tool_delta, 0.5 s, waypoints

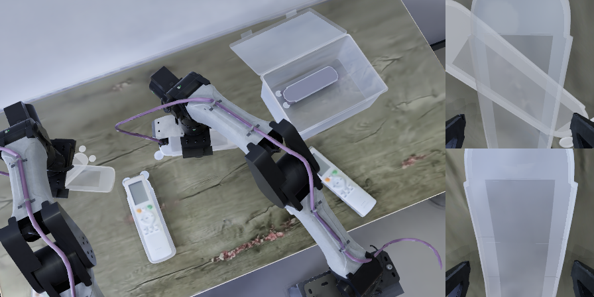R -62 1026 368, 2 100 -1, -12 1 99, 80. L -365 1016 273, 1 100 -1, 4 1 100, 81. Camera 1047, 0 95 32, 100 0 0

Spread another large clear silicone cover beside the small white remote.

R501501513499500500501 L501500512500501501501
